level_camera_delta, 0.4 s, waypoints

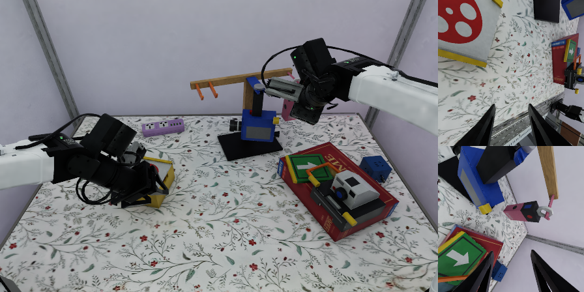R 224 411 639, 8 68 73, 38 -69 61, 55. L -156 515 424, 50 82 27, 84 -53 6, 51. Camera 647, -1 65 76, 100 1 0

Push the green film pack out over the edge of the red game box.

R544541481458476482463 L500500500500500500501
